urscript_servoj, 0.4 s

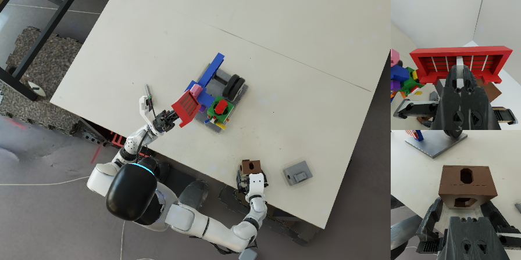R joints -6 -78 57 24 77 -33 33, 258 -296 25, 76 43 -50, 49 -87 -1, 79. L joints -24 4 -11 -34 -91 17 22, 310 -3 317, 72 -55 43, -54 -5 84, 12. Camera 27 -169 1398, 21 9 -97, 41 -91 0
servoj([-0.1088, -1.3632, 0.9983, 0.4186, 1.3488, -0.5749, 0.5830]) # right
rq_move(15) # right
servoj([-0.4244, 0.0634, -0.1929, -0.5892, -1.5957, 0.2976, 0.3883]) # left
rq_move(219) # left

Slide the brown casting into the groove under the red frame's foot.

servoj([-0.1127, -1.3652, 0.9980, 0.4164, 1.3482, -0.5714, 0.5789]) # right
rq_move(135) # right
rq_move(255) # left
